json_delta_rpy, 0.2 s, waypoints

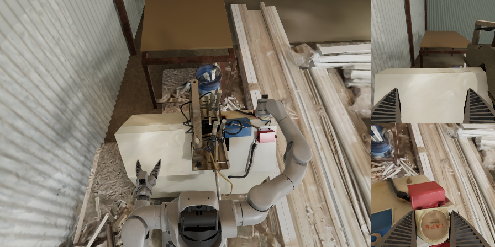R 652 -491 80, 38 -34 -86, -27 -93 25, 62. L 338 254 120, 93 -2 -37, -1 -100 1, 117. Camera -101 31 1326, 49 0 -87, -3 -100 -2

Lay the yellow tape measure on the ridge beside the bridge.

{"right": {"position": {"x": -1.3, "y": 9.6, "z": 11.0}, "rotation": {"roll": 0.0, "pitch": 0.0, "yaw": 0.8}, "grip": 0.18}}
